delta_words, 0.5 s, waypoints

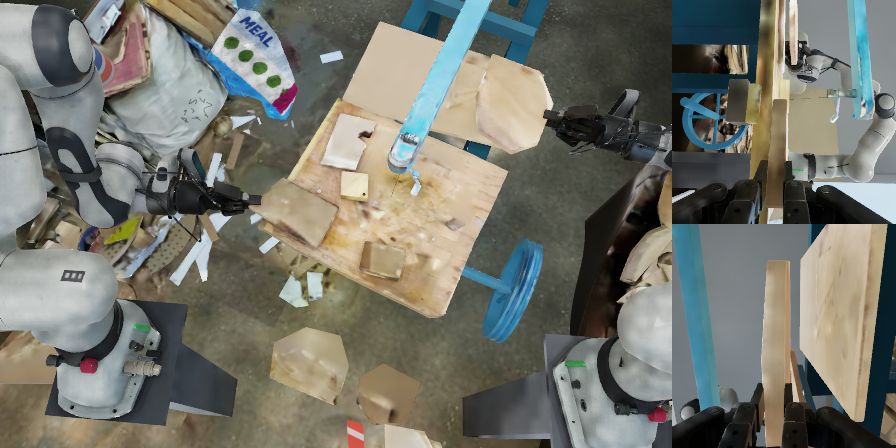R 485 1012 676, -94 6 33, 6 100 -2, 19. L -168 1049 483, 100 0 -7, 0 -100 1, 16. Camera 1057, 0 92 38, 100 -1 0

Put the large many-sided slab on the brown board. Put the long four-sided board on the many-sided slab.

R right 22 down 39 away 48 ccw 2 tipleft 2 close 19 L right 1 up 48 near 5 tipaway 0 close 16
